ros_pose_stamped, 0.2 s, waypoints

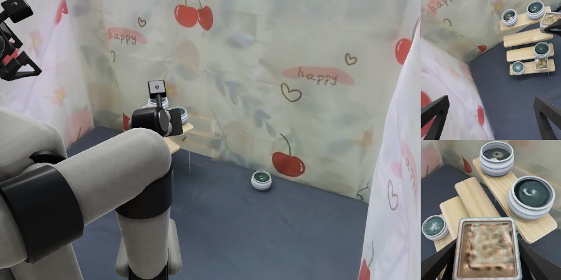R 479 73 254, 61 55 -57, 66 -75 0, 55. L 272 257 492, 76 2 -65, -31 -86 -39, 89. Camera -208 -458 818, 71 39 -58, 48 -88 0
right_pose: {position: {x: 0.4790, y: 0.0731, z: 0.2539}, orientation: {x: -0.828, y: -0.314, z: -0.433, w: 0.167}}
right_gripper: {position: 0.0551}
left_pose: {position: {x: 0.2715, y: 0.2566, z: 0.4921}, orientation: {x: -0.879, y: 0.232, z: -0.400, w: 0.119}}
left_gripper: {position: 0.0890}

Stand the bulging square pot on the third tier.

right_pose: {position: {x: 0.4934, y: 0.1382, z: 0.2532}, orientation: {x: -0.842, y: -0.285, z: -0.435, w: 0.144}}
right_gripper: {position: 0.0140}
left_pose: {position: {x: 0.2718, y: 0.2567, z: 0.4921}, orientation: {x: -0.879, y: 0.232, z: -0.400, w: 0.119}}
left_gripper: {position: 0.0897}
